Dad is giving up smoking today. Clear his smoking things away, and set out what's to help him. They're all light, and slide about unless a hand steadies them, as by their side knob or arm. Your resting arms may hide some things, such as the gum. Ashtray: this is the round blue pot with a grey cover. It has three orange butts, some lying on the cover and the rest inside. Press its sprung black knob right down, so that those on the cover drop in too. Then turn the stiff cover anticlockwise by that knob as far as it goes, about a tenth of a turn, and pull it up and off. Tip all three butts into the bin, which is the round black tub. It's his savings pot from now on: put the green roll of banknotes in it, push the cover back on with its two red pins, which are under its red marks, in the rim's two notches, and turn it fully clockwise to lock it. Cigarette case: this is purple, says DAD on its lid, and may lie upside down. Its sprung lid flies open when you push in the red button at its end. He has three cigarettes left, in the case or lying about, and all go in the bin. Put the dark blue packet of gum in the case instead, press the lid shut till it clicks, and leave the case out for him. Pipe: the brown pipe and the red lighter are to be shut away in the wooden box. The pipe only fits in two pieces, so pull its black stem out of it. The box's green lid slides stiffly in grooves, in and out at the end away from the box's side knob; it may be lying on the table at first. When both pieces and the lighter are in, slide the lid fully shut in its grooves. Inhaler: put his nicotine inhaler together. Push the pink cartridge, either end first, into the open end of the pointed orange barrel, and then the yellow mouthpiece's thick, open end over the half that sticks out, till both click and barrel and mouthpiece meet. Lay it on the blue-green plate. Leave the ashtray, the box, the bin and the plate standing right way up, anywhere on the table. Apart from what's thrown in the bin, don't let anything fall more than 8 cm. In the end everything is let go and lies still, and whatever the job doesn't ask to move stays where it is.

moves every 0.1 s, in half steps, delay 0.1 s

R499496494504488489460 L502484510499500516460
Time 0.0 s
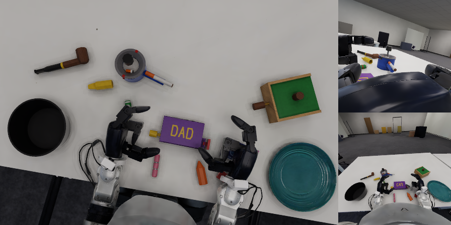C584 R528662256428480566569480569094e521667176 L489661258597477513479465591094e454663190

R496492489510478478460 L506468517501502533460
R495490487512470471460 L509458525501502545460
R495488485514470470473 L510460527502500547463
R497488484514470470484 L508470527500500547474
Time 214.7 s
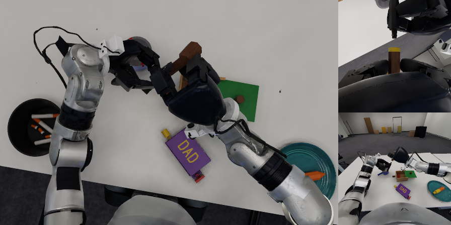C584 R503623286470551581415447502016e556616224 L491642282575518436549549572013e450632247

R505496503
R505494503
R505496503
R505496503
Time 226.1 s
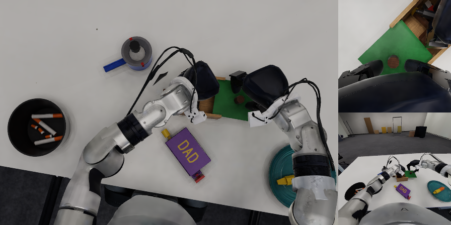C584 R544664278477596486438497579032e560619220 L514676281481598492591520537015e466638244

L500498500500500500509
L498474500500496498507
L498448500500494498506
L494436501498484490506
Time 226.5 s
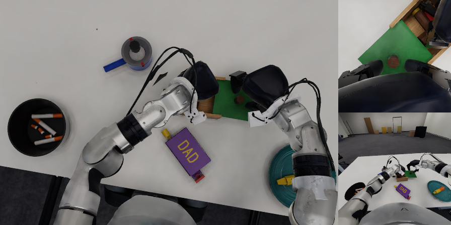C584 R544664278477596486438497579032e560619220 L514674281481598492590521537020e465638244

L494436501497476484506
L484450503495466478505
L478466505493462477505
L473476506493458477505
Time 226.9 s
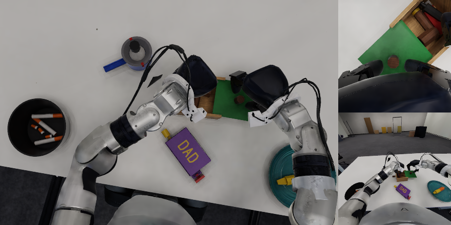C584 R544664278477596486438497579032e560619220 L512666281490599487585515550020e462638245

L473478508495458478505
L470484511498458480505
L470490511498458480505
L468496511498458480505
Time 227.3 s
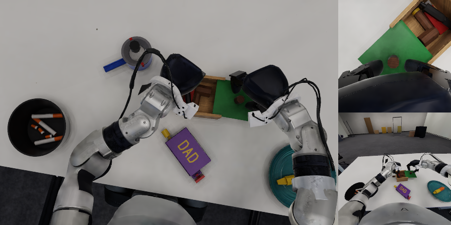C584 R544664278477596486438497579032e560619220 L507664281506598482573508568020e458642242

L468498511498458480505
L467502509498458480505
L469504509498458480505
L471508508498458480505
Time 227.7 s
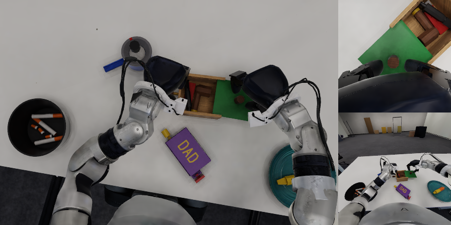C584 R544664278477596486438497579032e560619220 L502665282522596481554504584020e456647239

L473510510500458480505
L477512509498460482505
L483512508499464484505
L485512507499470488505
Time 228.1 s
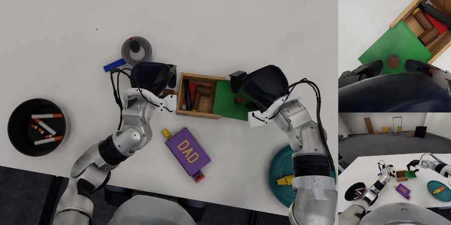C584 R544664278477596486438497579032e560619220 L498668283538591485534502594021e456651235

L487512507502476489505
L489512506502478491505
L493512504500478492505
L493514504500478492505
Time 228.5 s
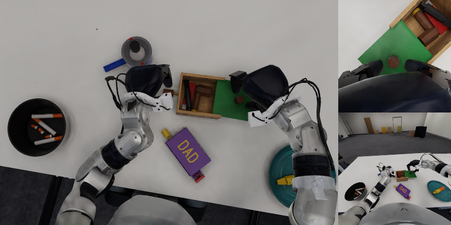C584 R544664278477596486438497579032e560619220 L497671283547588490520501598021e458653232

L491510504501486496505
L493504504502492500505
L496500501503498504505
L498502500503498504505
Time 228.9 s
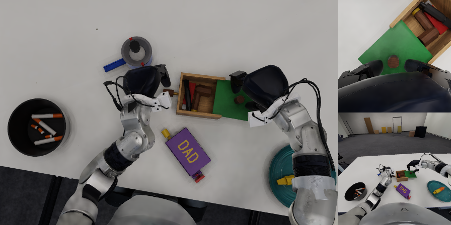C584 R544664278477596486438497579032e560619220 L496672283550586493512501599021e459655231

L498500500503500504505
L500500500503500504505
L500500498502500502505
L500500498500500502505
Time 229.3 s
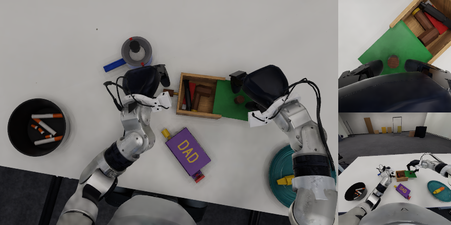C584 R544664278477596486438497579032e560619220 L496672284550587494511501599021e459655231

L500500498500502500505
L500500500500502500505
L500498500500500500505
L500500500500500500505
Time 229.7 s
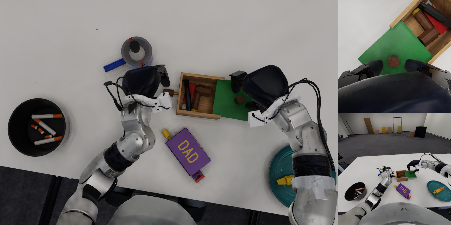C584 R544664278477596486438497579032e560619220 L496672283549587494512501599021e459655231

hold
hold
hold
R500512498 L504510499500500500515
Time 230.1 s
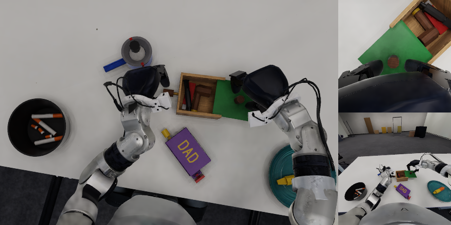C584 R544664278477596486438497579032e560620220 L496672283549587494512501599021e459655231

R500520498501500504500 L504518499500500500515
R498526498 L504524499500500500513
R498522500 L504524499498500498510
R498518500 L502520500498500498508
